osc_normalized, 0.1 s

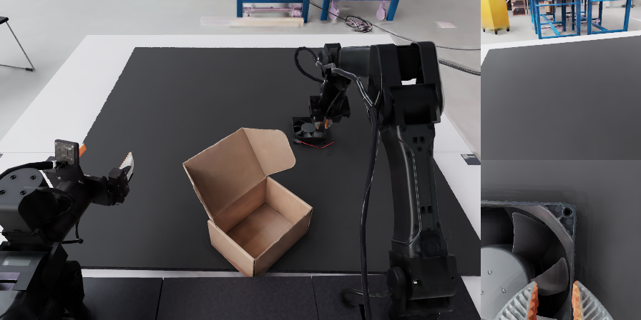R 529 -243 41, 29 0 -96, -2 -100 0, 19. L 239 244 203, 98 -21 -1, -21 -98 -5, 90. Camera -215 -9 624, 72 0 -69, -1 -100 -1

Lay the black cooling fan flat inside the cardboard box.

[-0.002, 0.001, 0.003, 0.000, 0.000, 0.000, 0.59, 0.000, 0.000, 0.000, 0.000, 0.000, 0.000, -1.00]
